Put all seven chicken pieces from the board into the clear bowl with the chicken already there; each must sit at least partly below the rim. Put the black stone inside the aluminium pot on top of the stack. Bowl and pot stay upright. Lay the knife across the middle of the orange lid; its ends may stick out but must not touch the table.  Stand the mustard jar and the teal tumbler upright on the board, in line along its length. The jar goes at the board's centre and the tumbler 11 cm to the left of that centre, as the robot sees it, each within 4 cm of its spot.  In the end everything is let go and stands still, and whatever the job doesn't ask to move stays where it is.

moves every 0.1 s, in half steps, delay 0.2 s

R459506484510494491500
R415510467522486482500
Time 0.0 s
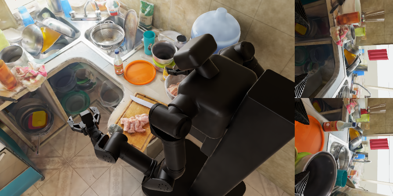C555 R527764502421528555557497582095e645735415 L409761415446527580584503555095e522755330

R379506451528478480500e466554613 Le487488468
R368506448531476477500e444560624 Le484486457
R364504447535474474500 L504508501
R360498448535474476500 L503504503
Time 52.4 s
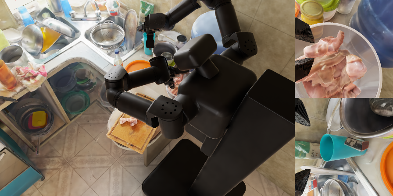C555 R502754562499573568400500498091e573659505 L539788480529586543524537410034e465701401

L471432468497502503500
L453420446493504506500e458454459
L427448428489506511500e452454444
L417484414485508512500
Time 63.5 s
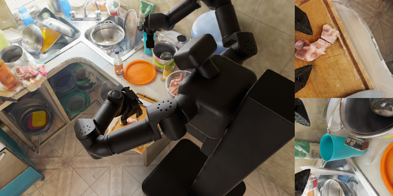C555 R502754562499573568400500498091e573659505 L478799416499600501581500559066e449707342

Le497492503
hold
hold
hold
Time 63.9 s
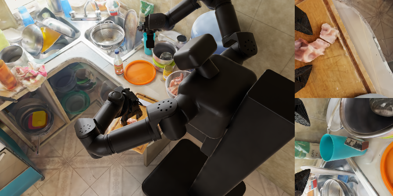C555 R502754562499573568400500498091e573659505 L478801415499600501580501559066e449707343

L501500502502500499461
L501500502502500499461
L498500501500500500470
L498496501500500500484
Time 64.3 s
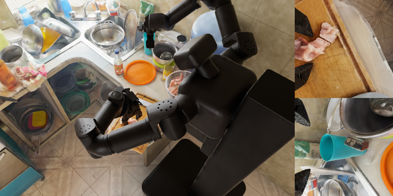C555 R502754562499573568400500498091e573659505 L478801416499600501581500559052e449707343

L496496501500500500484
L496496501500500500485
L496498501
L496498501
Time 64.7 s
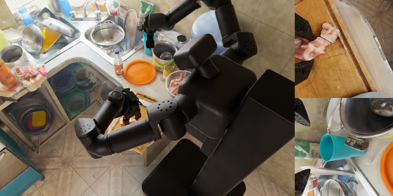C555 R502754562499573568400500498091e573659505 L478801415500600501581500559044e449707343

L496498501
L496498501
L497498503
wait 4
L500474500
L500448500
L517422516506508500490
L535408530509516502490
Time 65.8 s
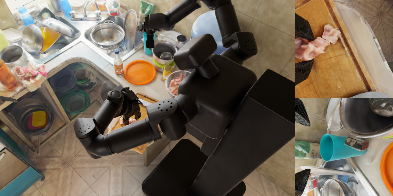C555 R502754562499573568400500498091e573659505 L478799415500600500580500559044e449706343

L570432554516532500490
L598460573523544500490
L613474576521546501490
L614476577521546501490e505502598
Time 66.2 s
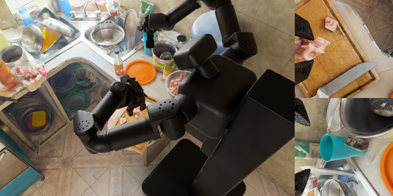C555 R502754562499573568400500498091e573659505 L488783423500600508589496546044e448702348

L612478578521544501490e511500605
L610484572518542504490
L609488575516536504490
L607490577516532504490
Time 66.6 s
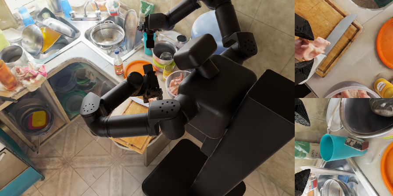C555 R502754562499573568400500498091e573659505 L510778440504597524599492515044e450704368

L603494578514530505490
L601498577514530505490
L577522571512526507490
L555544560512524507490
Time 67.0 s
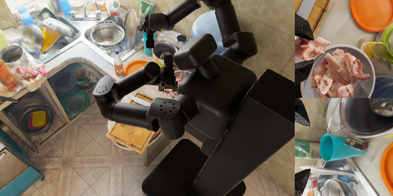C555 R502754562499573568400500498091e573659505 L532775457508594534600495491044e458706389

L529550538507516504490
L515546519503510503490
L504528507
L503514495
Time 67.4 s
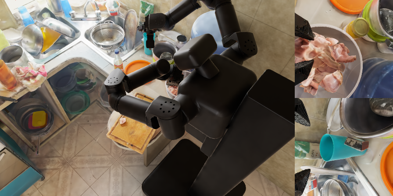C555 R502754562499573568400500498091e573659505 L542780468510591540597499478044e467707400

L501506496
L501506496
L501506496
L501506496
L501504496
L501504498
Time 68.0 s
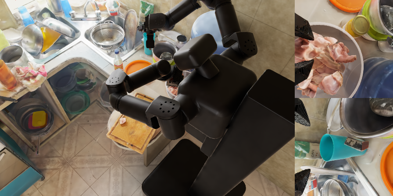C555 R502754562499573568400500498091e573659505 L542783469510591541597501476044e468708401

hold
hold
hold
hold
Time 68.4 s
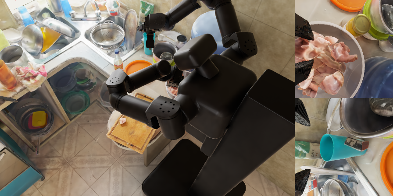C555 R502754562499573568400500498091e573659505 L542784469510591540597501476044e468709401

L500500500500500500514
L500498500499500498514
L498476494499500498511
L495452489500500500505
L469432475498500501500
